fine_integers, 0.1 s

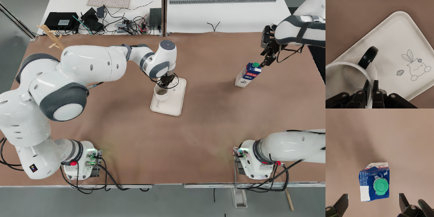R 502 -566 259, 0 0 -100, 95 -31 0, 84. L 413 -2 115, -2 1 -100, 64 -77 -2, 6. Camera -51 20 934, 35 0 -94, 0 -100 -1
50161,-56633,25862,25403,18455,-22,8423,41344,-156,11539,-29425,-10605,308,597

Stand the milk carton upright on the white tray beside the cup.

50161,-56632,25862,25401,18447,-6,8480,41846,549,10336,-29067,-10636,51,29
